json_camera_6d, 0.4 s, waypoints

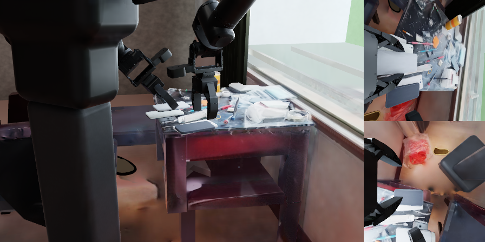R 73 -9 1224, 1 94 35, -39 -32 86, 91. L -36 -59 1393, 59 63 51, 41 31 -86, 70. Camera 484, 0 -94 -34
{"right": {"position": [0.073, -0.009, 1.224], "rotation": [-0.921, 0.140, -0.364, -0.390, -0.317, 0.864], "gripper": 0.091}, "left": {"position": [-0.036, -0.059, 1.393], "rotation": [0.697, -0.713, 0.079, 0.413, 0.309, -0.857], "gripper": 0.070}}

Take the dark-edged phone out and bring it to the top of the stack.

{"right": {"position": [0.057, -0.013, 1.261], "rotation": [-0.920, 0.140, -0.367, -0.393, -0.321, 0.862], "gripper": 0.087}, "left": {"position": [-0.055, -0.074, 1.420], "rotation": [0.685, -0.723, 0.086, 0.429, 0.306, -0.850], "gripper": 0.057}}
